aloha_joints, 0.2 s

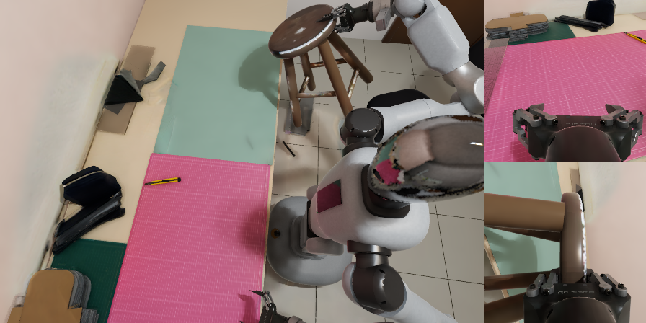R joints -166 71 146 107 28 31 -57, 117 -656 485, 79 -24 -57, 54 -17 82, 35. L joints 129 -72 -74 -137 -28 30 30, 299 341 137, 79 -20 -57, -25 -97 0, 102. Camera 321 207 1176, 4 -38 -93, -99 -11 0
[2.258, -1.264, -1.288, -2.383, -0.491, 0.519, 0.522, 1.00, -2.897, 1.236, 2.556, 1.875, 0.482, 0.546, -0.987, 0.34]

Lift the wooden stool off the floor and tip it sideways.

[2.258, -1.264, -1.288, -2.383, -0.491, 0.519, 0.522, 1.00, -2.853, 1.205, 2.633, 1.854, 0.520, 0.535, -1.063, 0.00]
